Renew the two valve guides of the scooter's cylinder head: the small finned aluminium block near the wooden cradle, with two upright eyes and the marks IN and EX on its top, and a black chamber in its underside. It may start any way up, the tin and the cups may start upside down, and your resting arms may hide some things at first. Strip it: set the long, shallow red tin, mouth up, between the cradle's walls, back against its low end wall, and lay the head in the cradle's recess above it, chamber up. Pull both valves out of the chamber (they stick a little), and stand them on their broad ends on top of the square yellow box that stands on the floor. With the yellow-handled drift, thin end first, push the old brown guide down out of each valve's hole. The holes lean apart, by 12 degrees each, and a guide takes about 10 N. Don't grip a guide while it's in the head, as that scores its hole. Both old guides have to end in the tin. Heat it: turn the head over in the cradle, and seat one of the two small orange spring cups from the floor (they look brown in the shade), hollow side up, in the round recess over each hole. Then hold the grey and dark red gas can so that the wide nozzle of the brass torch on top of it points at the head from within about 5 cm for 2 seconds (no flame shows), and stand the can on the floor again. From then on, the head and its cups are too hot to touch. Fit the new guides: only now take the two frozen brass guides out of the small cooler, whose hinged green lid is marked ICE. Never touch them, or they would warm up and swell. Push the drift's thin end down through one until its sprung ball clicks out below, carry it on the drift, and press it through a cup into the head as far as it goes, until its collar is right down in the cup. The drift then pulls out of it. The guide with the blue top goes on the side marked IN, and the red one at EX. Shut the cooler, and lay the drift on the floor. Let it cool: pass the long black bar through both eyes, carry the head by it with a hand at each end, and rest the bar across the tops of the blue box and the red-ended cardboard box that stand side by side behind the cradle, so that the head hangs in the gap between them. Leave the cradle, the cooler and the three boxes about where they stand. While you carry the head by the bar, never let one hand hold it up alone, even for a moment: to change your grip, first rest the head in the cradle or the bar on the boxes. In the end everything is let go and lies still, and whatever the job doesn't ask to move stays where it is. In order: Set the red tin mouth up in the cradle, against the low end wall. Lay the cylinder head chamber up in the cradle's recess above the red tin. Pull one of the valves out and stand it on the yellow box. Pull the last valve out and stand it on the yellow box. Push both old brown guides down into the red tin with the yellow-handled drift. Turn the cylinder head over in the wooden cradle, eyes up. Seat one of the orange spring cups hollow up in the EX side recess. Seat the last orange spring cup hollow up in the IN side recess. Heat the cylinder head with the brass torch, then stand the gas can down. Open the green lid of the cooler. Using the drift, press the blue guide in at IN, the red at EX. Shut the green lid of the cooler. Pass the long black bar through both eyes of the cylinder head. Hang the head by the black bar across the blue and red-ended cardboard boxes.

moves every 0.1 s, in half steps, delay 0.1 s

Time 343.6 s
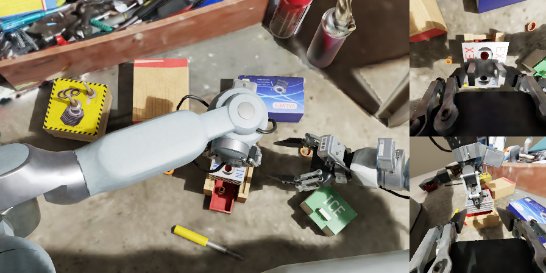C575 R532755305411542517524514596070e647655258 L514767308500600500598500479072e432671274

R502512500517496496500
R502514498519494497500 Le495458534
R502514498516496498500 Le496448542
R502510500508498499500 L493498505
R501506496 L498500502
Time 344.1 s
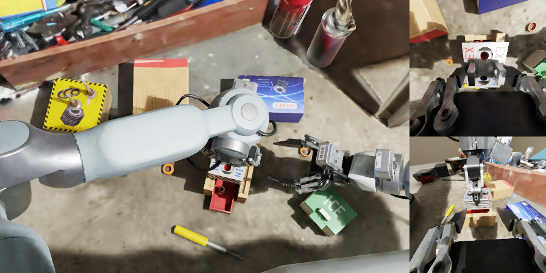C575 R533758305411542519521501598070e647656258 L514767308500600500598500479072e432666279

R500500498
hold
hold
hold
hold
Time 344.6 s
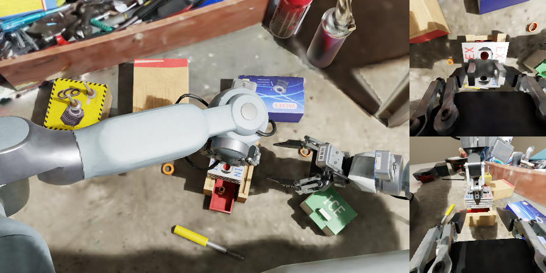C575 R533758305411542519521500598070e647657258 L513767308500600500598500479072e432664280

hold
hold
L504502486500496500490
L510504475
L510504469
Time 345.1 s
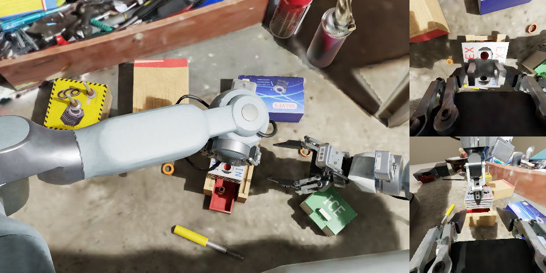C575 R533758305411541519521500598070e647657258 L514767307500600500598500481072e432664280

L505506480e504482515
L499506492e503474521
L496506501
L496506501
L498508500
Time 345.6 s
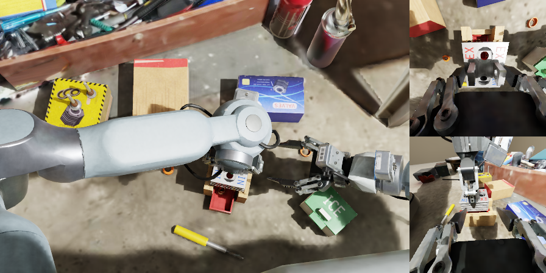C575 R533758305411542519521500598070e647657258 L515768303500600500598500481072e433662282

L498508500e505490511
L498510498e505488511
L498508502
L495508503
L498508502
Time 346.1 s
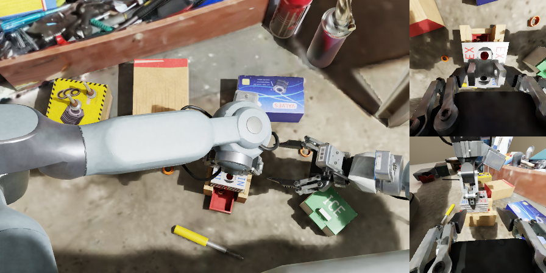C575 R533758305411542519521500598070e647657258 L515770303500600499598500481072e434660284

L498510500
L500510498
L499508496
L498508498
L498508498e503494506
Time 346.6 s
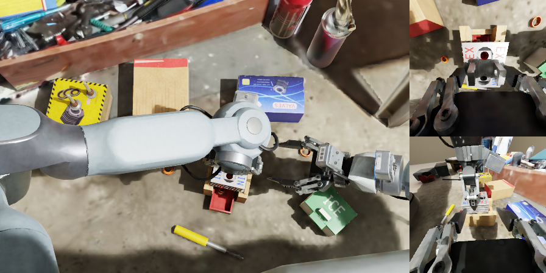C575 R533758305411542519521500598070e647657258 L515771304500600500598500481072e434661284

L498508498e503494506
L498506498
L496508497
L498508498
L498506498
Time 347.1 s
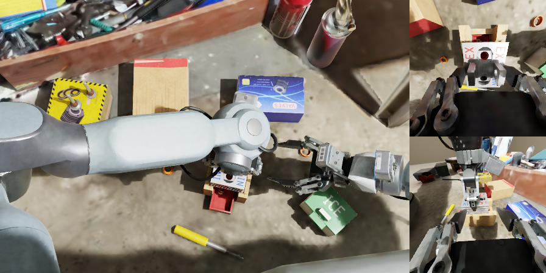C575 R533758305411542519521500598070e647657258 L515773304500600500598500481072e434660284

L499504496
L499502496
L498502498
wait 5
R513514508493510489470 L498502498500498500519
R528528514489520480470 L498502498500498500519
R533530511485522478478 L500470498500500500517
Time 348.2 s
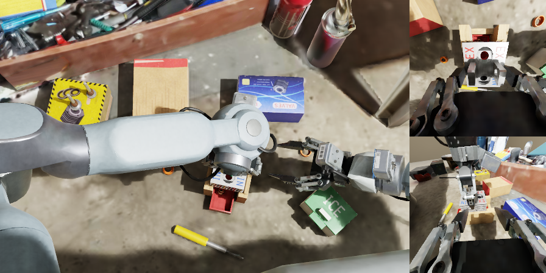C575 R535760307414547522526502597054e647656258 L515773303500600500598500481079e434660284

R529532506483522477494 L500440500500500500505
R529530508485522478500 L505420509
R529528508485520478500 L503420508
R516516504492512487500 L503452508
R515514508494512487500 L501482508
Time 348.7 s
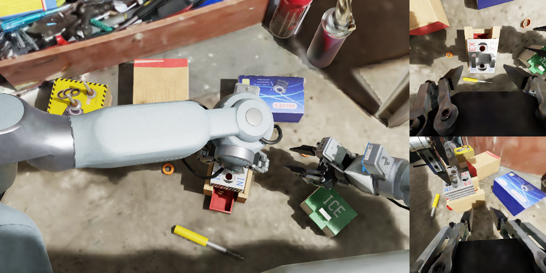C575 R544769310431566530545507589040e649653257 L515758303500600499598499481090e431655286

R526526514488518482500 Le504480515
R530528514485522478500 Le506476517
R528526518485522478500 L499498506
R520524517487522480500
R524526517487522478500
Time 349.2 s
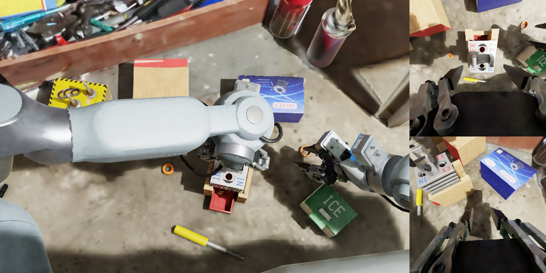C575 R553777313452582532563507577040e648654258 L515758303500600499598500481090e431652288

R522526515487518480500
R516520516490516484500
R516516516494514487500e486522502 Le505482511
R507510507497508494500 Le505482511
R506510503495506493500 L498500502
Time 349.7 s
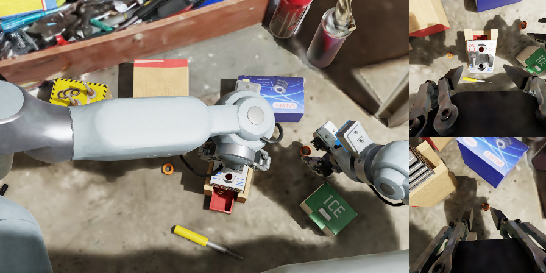C575 R558782316468590530573503568040e645658259 L515758303500600499598500481090e432651288

R510512501493506493500 L498500500
R507510507495508493500
R510510512497508492500
R507510507497506494500
R507510507495506493500e491500523
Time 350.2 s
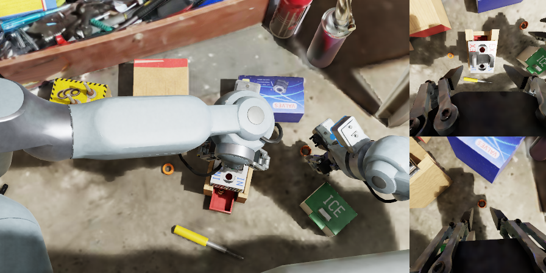C575 R560785316476593528577501564040e644660260 L515758303500600500598500481090e432650289

R505506507497506495500e492496525
R499502504
hold
hold
hold
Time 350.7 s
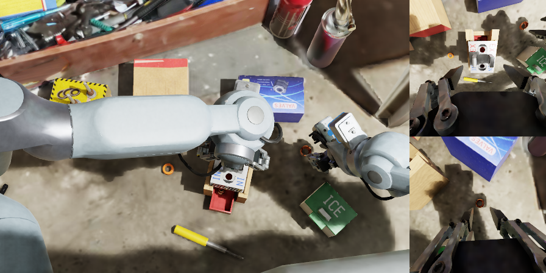C575 R562785317479594527579500561040e642660263 L515758303500600500598500481090e432649289

hold
R494516503
R489528507
R491530505
R495524505
R498516502e492500517
R496514501e491498519
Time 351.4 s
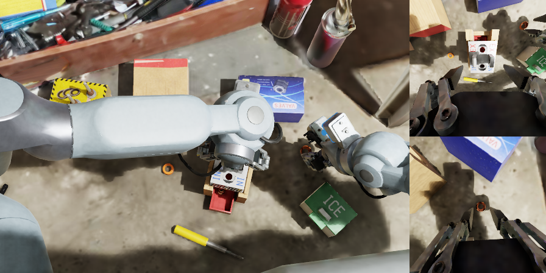C575 R560791318479594527579501561040e639664265 L515758303500600500598500481090e432649289

R499514504
R497514504
R497514504
R495514503
R498510502500498500460
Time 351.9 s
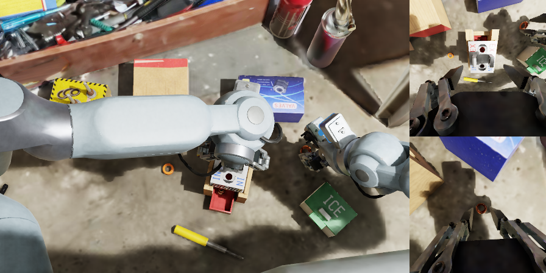C575 R559794319479594527579500561040e637664267 L515758303500600500598500481090e432649289

R500504500500498500460e497496510
R500502500500500500472
R502500500500500500475
R502500500500500500475
R502500500500500500475
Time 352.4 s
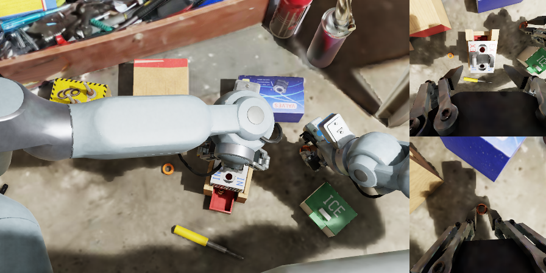C575 R559795319478594527579501562026e637664268 L515758303500600500598500481090e431649289

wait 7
R500474500 L493484491507512491484
R500446500 L488468482515524482484
R478434513498508500490 L480462471517530478485
R456434524498516500490 L484464469517530478493
R433442529496522501490 L481472475515528480500
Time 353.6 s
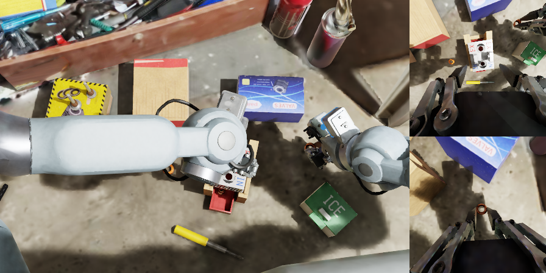C575 R559786320482595526582500558026e639661269 L512752302513599510593491465073e419645283

R428452526494526501490e465520533 L482480483513528482500
R443468518496520501490e471510536 L483490490508518487500
R446466513498520502490 L482494496510518487500
R445464500494528499490 L482494499515524482500e457464464
R443468500496518501490 L478500497508516489500e471466480
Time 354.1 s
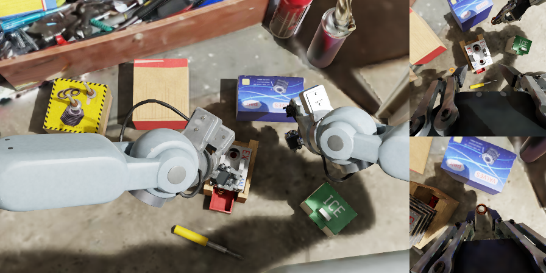C575 R547777324489596525593501538026e632665274 L510748300532593517581482444071e405639272

R444468496496518501490e466514526 L476502499510516489500
R449466493494528499490e455518530 L481498509515522482500
R446468496498518502490 L475506503507514491500
R448470495496518501490 L477506507509514491500
R449466493492528499490 L481500507517524482500
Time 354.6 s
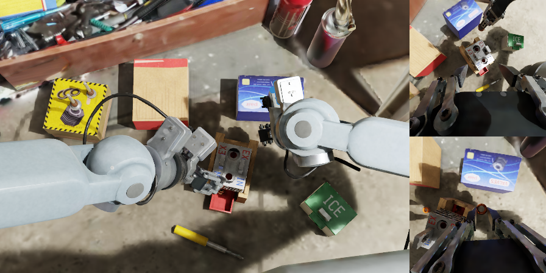C575 R536770323494597522598502519026e623671279 L506748300547587518568478430071e398633265

R446470494496520501490 L473508506510514489500
R453470491496520501490 L473508508507514491500
R452464483494528499490 L481498509514522484500
R448470485496518501490e458504528 L470508510511512491500
R453474473496518501490e464498529 L475510509509512491500
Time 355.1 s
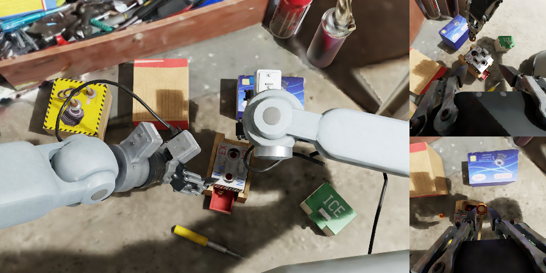C575 R525762320499598518600501497026e612676282 L502747301561577518551479417071e394630259

R460472466494524497490 L483502508512522484500
R453474463494518501490 L473510508510516489500
R467504473498510502490 L468512510512516490500
R483534475498508500490e483492518 L475504509515524482500
R489532476e490480529 L463510519517526480500
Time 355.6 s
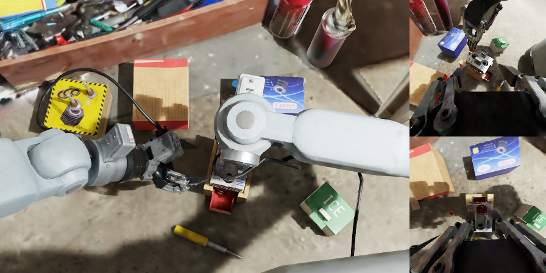C575 R517760313502599514598501481026e604677286 L500746302574565513532483407071e393631258

R499510496 L462512525517526482500
R497498504 L464512529516524484500
Re501476524 L467510532514520486500e515536510
R496498497e499468532 L472512528512514490500e513536506
R501496504 L478510525509510491500
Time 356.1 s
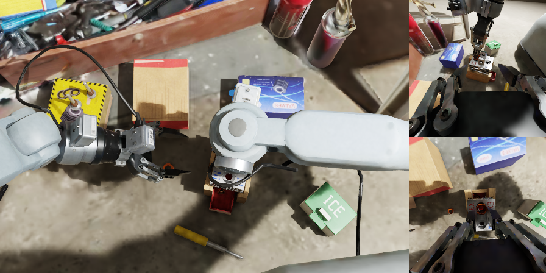C575 R516763311503599513598500480026e602674291 L493746307586550503508492401071e396636261

L483508518507510493500
L483506518505508495500
Re498464532 L485506518505506495500
Re497458538 L486506516507508495500e507532493
R505498509 L486506514507508495500e508538489
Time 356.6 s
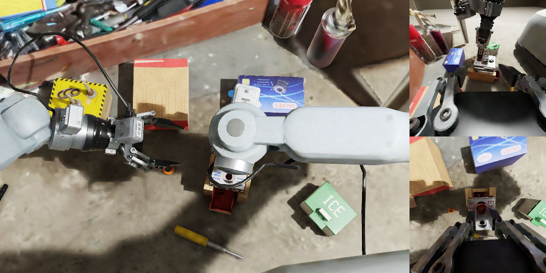C575 R516762311502599513598500480026e602670295 L491747310590544497498498400071e399641263

L490504515
Re498484514 L495504509
Re498484514
hold
hold
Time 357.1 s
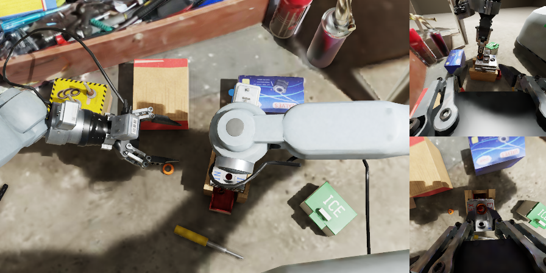C575 R516762311503599514598500480026e602667297 L489747312591542496495501400071e400645262

hold
hold
hold
hold
hold
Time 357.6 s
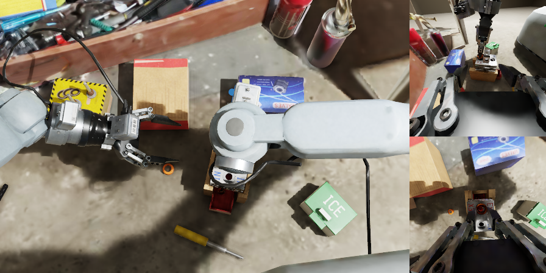C575 R516762312503599513598500480026e602666298 L489747312591542496496501400071e400645262

R498506498
R497510494
R497510494498500502490
R499510494e494482515
R502510498e493474521
R507508505
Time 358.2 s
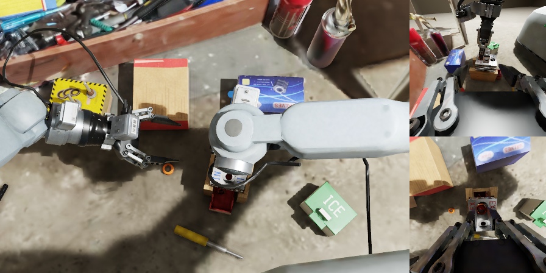C575 R515764311501599512598501480026e601665299 L489747312591542496496501400071e400645262

R503506505
R502506502
R500508498e490486513
R500506498e492486513
hold
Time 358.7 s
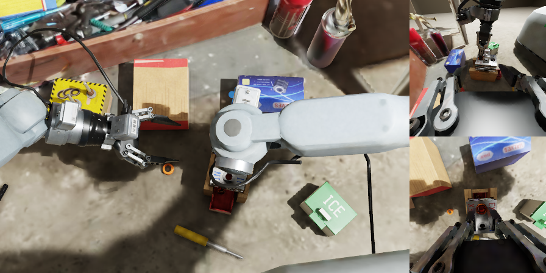C575 R515766311502599512598501480026e600662301 L489747312591542496496501400071e400645262

hold
hold
R500502500500500500514 L472490496
R500502500500500500513 L445478492
R500502500500500500511 L430472494
R501474496e498476516 L434470497e474494454
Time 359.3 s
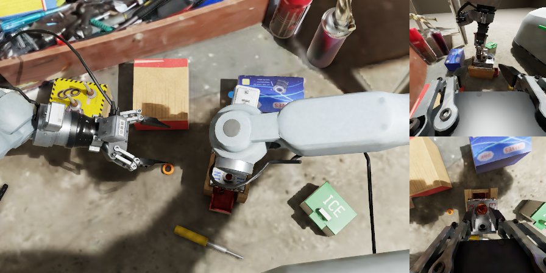C575 R515766311502599513598501480036e599661302 L482745310591542496496500400071e398644259

R501448492e501462522 L434470497e475500450
R497434494 L434470499
R485462518502492500500 L436472497
R472486544504486501500 L434472495
R466496558506486501500e469476522 L434470499e485496466
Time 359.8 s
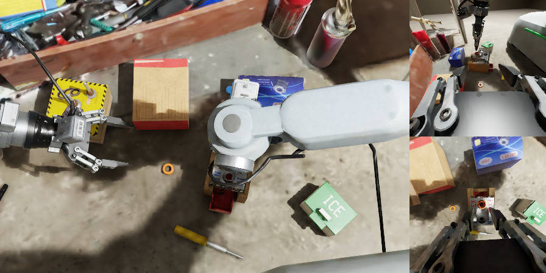C575 R514757312502599513599500484037e598655306 L466738308591542496495500400071e392641250

R462512555508480501500e465480519 L457482502e492506473
R460528553508474501500 L485494504
R466532542506478501500
R462536529508474501500
R453544518508466501500
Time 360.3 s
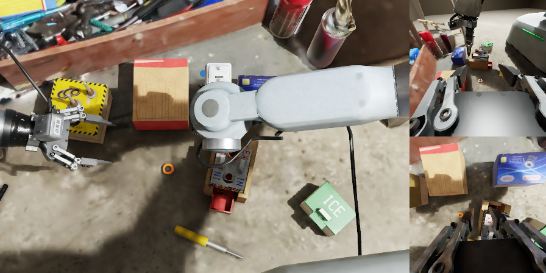C575 R503762323497598519600503503037e590653309 L459735308591542497496501400071e391641246

R471532504504478501500
R474534498506480499500e479524491 Le501512490
R458542496508470501500e472532486 Le500514488
R445554476506464503500
R453554477508464501500
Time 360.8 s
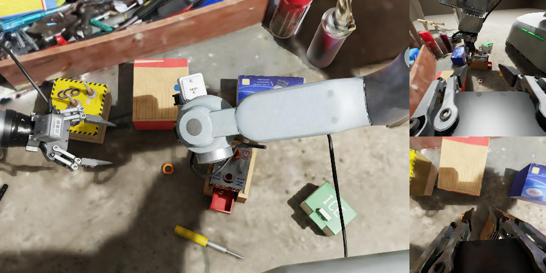C575 R492771324489596524596503529037e582658308 L459735308591542496496500400071e391642244

R476534483504478499500
R480530471504480499500e491532481
R473532462506476501500e493540475
R469536445502478502500
R480524453502484500500
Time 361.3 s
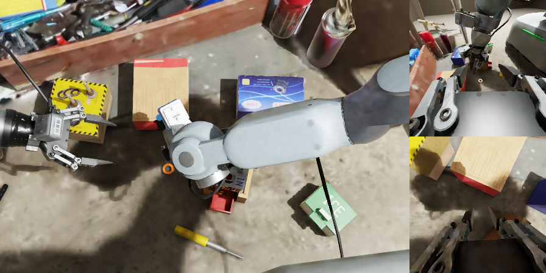C575 R483781316482595526585502552037e576665304 L459735308591542496496501400071e391643244

R491518462502488500500 Le501512490
R493514463502490500500e507530477 Le501514490
R493510467502492500500e512534475
R494510469
R497506479500496500500
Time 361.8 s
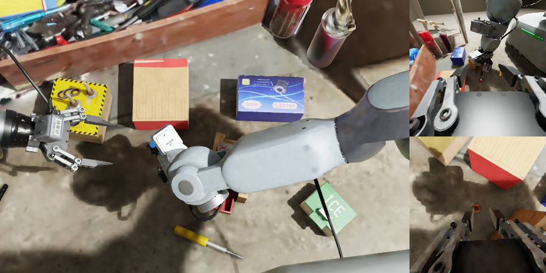C575 R481784309480594527581500559037e576670301 L459735308591542496496500400071e391644243

R496504485
R495504481500496502500e508520483
R495504481500496502500e511524479
R499506480498498500500
R499502490
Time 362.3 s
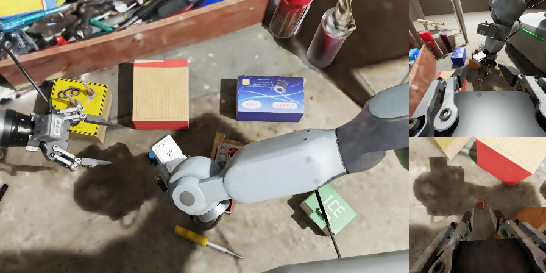C575 R481786305479594527579500561037e577673298 L459735308591542496496501400071e391644243

R497500495
Re505508493 Le501510494
Re505508493 Le501510494
hold
R504500503
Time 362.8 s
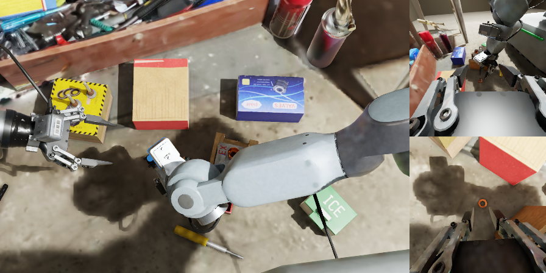C575 R480786304479594527579500562037e577675296 L459735308591542496496500400071e391645242

hold
hold
hold
hold
hold
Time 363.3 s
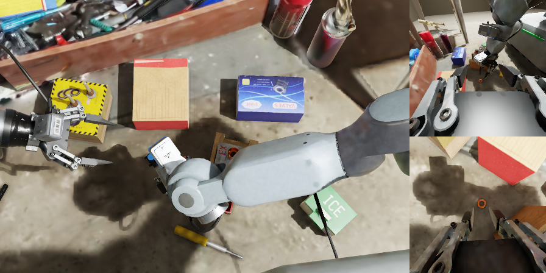C575 R480785305479594527579500562037e577675296 L459735308591542497496501400071e391645242

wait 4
R497516504
R497528508
R497532508
R497526506e497520479
R497516504e503520480
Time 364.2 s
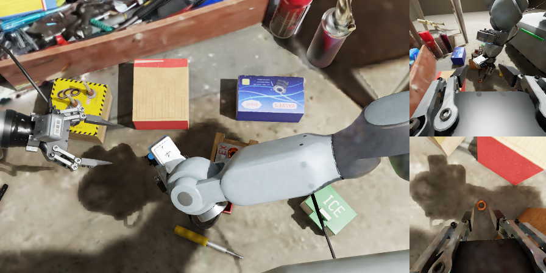C575 R480790306479594527579500562037e576676295 L459735308591542496496501400071e391645242

R496514499
R497514504
R495516505
R494514503
R495514503e499516482
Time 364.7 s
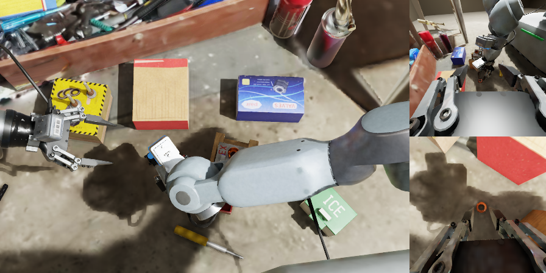C575 R479794307479594527579500561037e575679292 L459735308591542496496501400071e391645242

R496510499e503518480
R497506495498500502463
R500502500500500500463
R501500504500500500474
R500500502500500500475
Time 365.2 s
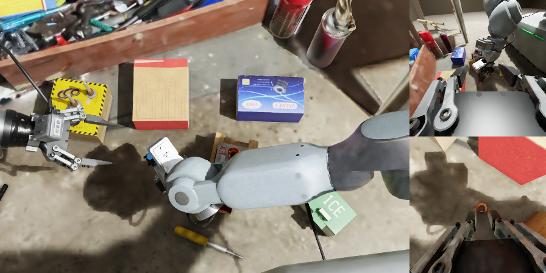C575 R478795307478594526578501562025e576681290 L459735308591542496496501400071e391645242

R500500502500500500475
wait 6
R500472500
R500444500
R494432515493500509490
R492436527484502516490
R503446551479506519490e557468524
R500452557474506525490
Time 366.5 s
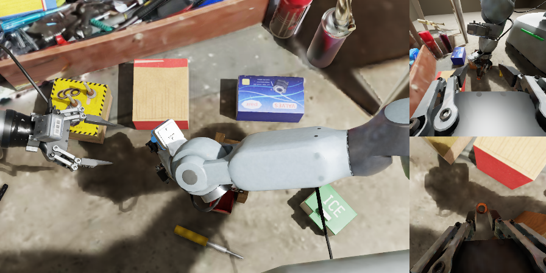C575 R479782311472594517579513560025e584676295 L459735308591542496496501400071e391645242

R505456553472506526490
R511458552474508525490
R511458536476510525490
R511458526476510525490e544462518
R512460512476510527490e544460516
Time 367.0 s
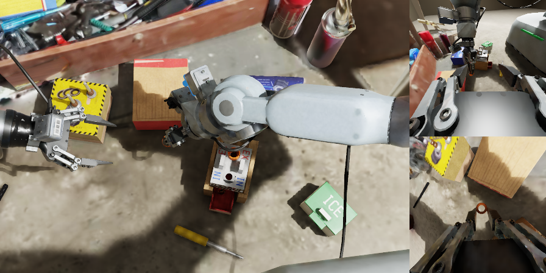C575 R480773319452588498576542549025e595669297 L459735308591542496496501400071e391645242

R519462511478510525490 Le503510494
R522466499478510525490 Le503510492
R517462494478510527490
R515460492478512529490e542484492
R516462490480512529490e539482493
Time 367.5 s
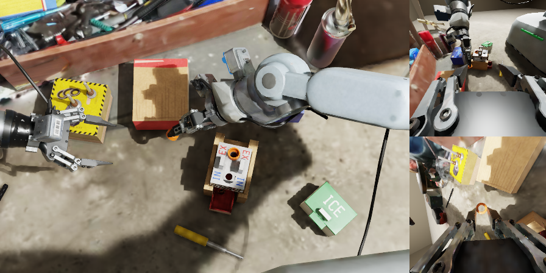C575 R483762320431571486566569531025e607664297 L459735308591542496496500400071e391646241

R521466493482512528490
R519464493482514530490
R518464490484514530490 L521498483497492490470
R518464490484514530490e531500478 L541496469497482479470
R518460488485516532490e529500478 L547498454495480475478
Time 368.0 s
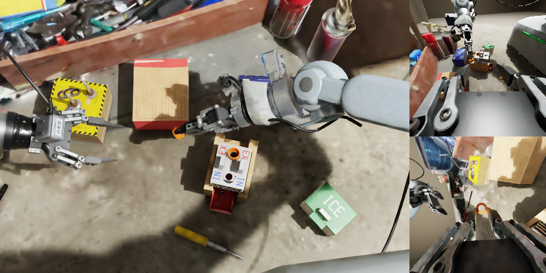C575 R486750318411544486543590510025e617663291 L463734307593536503503500400046e391647238

R521466481486516530490 L549496454494480473494
R523466467486516530490 L549496456496480473500e501528448
R520462458488516531490 L549498454495480475500e504532444
R521460448490516531490 L546494460495480475500
R518464442492514527490 L543494466497482477500
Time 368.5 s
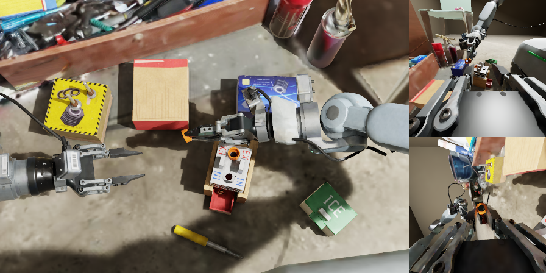C575 R492740312402517496517598496025e624665283 L475732297597514519520494402041e391652227

R513474447493510519490 L534498474498488484500
R510478459496508516490 L534498491499492492500
R508480469498508514490 L532498504
R508484471498506512490 L531496506e513524482
R506486475497504510490 L526498504498500498500e515528478
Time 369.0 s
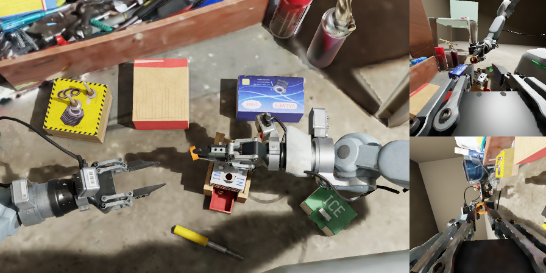C575 R495735303400505503504600492025e629667276 L483732294597508525525492404041e393657222

R505488480497504508490 L518498504
R504490484499504506490 L514500504
R504490486499504506490 L514500504500498498500
R504490486499504506490 L516500504e513522482
R504490484499504506490 L516500502e515524478
